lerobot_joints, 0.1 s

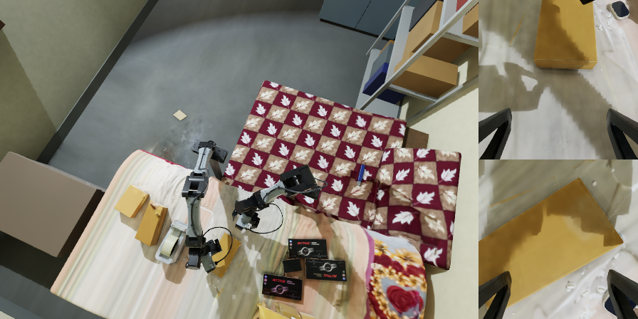R joints 19 146 117 -40 -21 -27, 509 -36 88, 18 45 -88, 78 -61 -15, 96. L joints -48 106 41 9 -26 -34, 306 50 99, 66 -8 -75, -10 -99 2, 97. Camera 326 39 1331, -27 -11 -96, -37 93 0
{"right_j1.pos": 19.5, "right_j2.pos": 146.5, "right_j3.pos": 116.8, "right_j4.pos": -40.4, "right_j5.pos": -21.5, "right_j6.pos": -26.7, "right_grip.pos": 98, "left_j1.pos": -47.8, "left_j2.pos": 105.8, "left_j3.pos": 40.9, "left_j4.pos": 8.5, "left_j5.pos": -25.5, "left_j6.pos": -34.4, "left_grip.pos": 99}

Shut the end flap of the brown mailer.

{"right_j1.pos": 19.2, "right_j2.pos": 143.6, "right_j3.pos": 117.4, "right_j4.pos": -39.5, "right_j5.pos": -21.8, "right_j6.pos": -27.1, "right_grip.pos": 98, "left_j1.pos": -47.8, "left_j2.pos": 105.8, "left_j3.pos": 40.9, "left_j4.pos": 8.5, "left_j5.pos": -25.5, "left_j6.pos": -34.4, "left_grip.pos": 100}
